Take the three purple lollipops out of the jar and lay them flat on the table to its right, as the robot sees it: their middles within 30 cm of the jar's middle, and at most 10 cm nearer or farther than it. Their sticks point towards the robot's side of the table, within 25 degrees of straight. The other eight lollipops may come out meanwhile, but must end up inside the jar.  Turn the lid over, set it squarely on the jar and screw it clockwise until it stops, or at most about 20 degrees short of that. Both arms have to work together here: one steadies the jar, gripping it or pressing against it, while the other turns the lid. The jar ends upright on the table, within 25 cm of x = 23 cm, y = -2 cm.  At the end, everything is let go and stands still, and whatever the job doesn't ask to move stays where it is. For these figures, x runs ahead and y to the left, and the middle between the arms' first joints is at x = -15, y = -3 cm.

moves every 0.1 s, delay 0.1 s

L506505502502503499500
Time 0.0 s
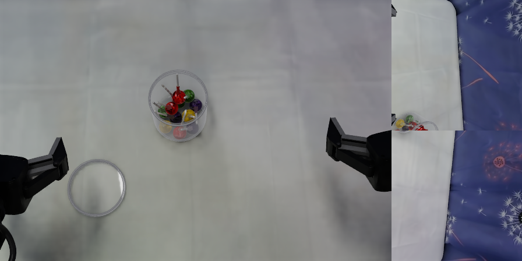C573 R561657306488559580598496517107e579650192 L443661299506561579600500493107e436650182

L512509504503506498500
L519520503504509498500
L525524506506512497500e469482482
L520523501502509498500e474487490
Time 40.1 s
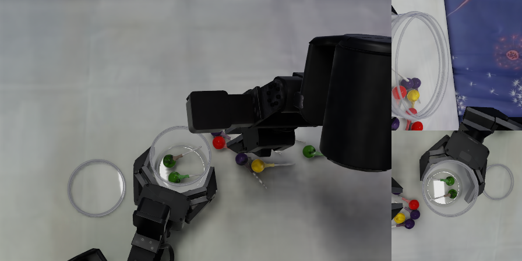C573 R520681302469595504490493599014e607605270 L498702303532518593594501467099e423651208

R526515503498508500500
R533519504497511499500
R521512503498508499500
R521512503499507500500e509507487
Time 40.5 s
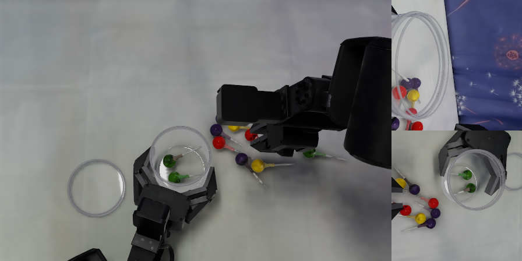C573 R530687304470595505502495600014e612606265 L498702303532518593594501467099e423651208

R527515504499509500500e512507483
R534520503497511499500
R521513502498507499500
R521512503499507499500
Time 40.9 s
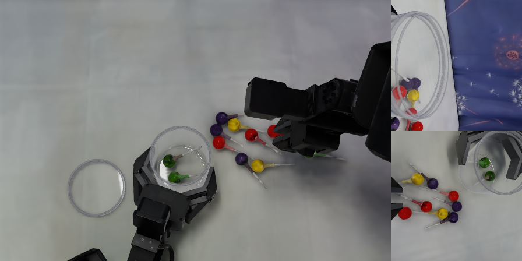C573 R539692305471596506512497599014e616608260 L498702303532518593594501467099e423651208

R522513503499508500500
R525514503498508499500
R519512502499507500500
R514509503499505500500
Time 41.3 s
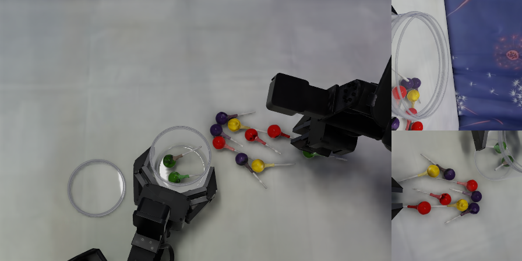C573 R547697307473596508522498597014e618608257 L498702303532518593594501467099e423651208

R513508501499504499500
R510505502500503500500
R508505501499503500500
R507504501
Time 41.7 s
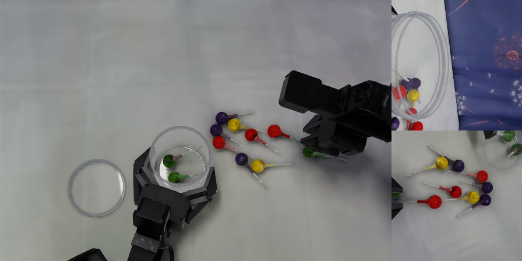C573 R552700307474596508527499596014e620608255 L498702303532518593594501467099e423651208

R505503501500502500500
R505503500
R506504501500502500500
R506504501499503500500
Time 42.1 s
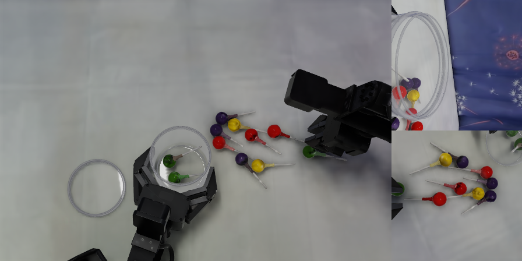C573 R554701308474596509530499596014e620609254 L498702303532518593594501467099e423651208

R503502501
R502500501
hold
hold
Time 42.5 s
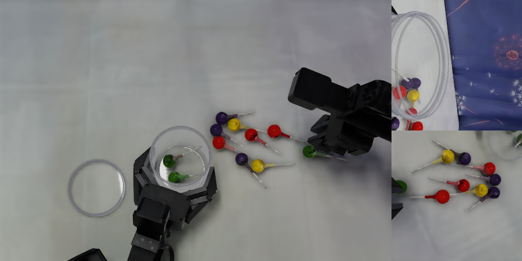C573 R555702308474596508532500595014e620609254 L498702303532518593594501467099e423651208

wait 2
R492503503501499502500
R484506505502499504500
R479516505502499505500
R480523505501499504500
R488523502
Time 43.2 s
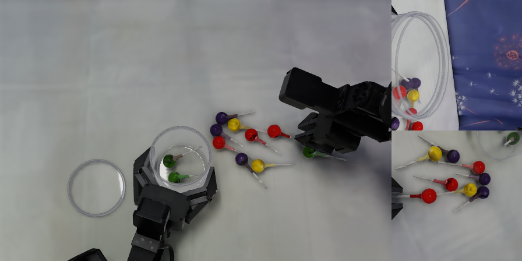C573 R549706310469594511531500595014e618612255 L498702303532518593594501467099e423651208

R494520500
R498512500
R498507499
R499503500501500500486
